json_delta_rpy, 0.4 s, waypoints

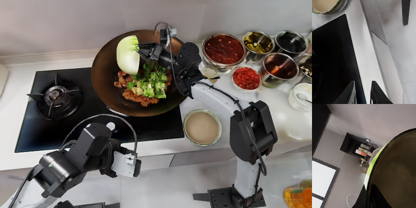R 504 20 322, 45 88 16, 38 -2 -92, 4. L 172 79 182, 19 -58 -79, -89 24 -39, 18. Camera 45 3 783, 45 -5 -89, -11 -99 0

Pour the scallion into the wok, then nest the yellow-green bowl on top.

{"right": {"position": {"x": 8.7, "y": -8.4, "z": 8.1}, "rotation": {"roll": 2.1, "pitch": -0.8, "yaw": -4.0}, "grip": 0.00}, "left": {"position": {"x": -0.2, "y": -0.2, "z": 0.2}, "rotation": {"roll": 0.0, "pitch": 0.1, "yaw": 0.0}}}
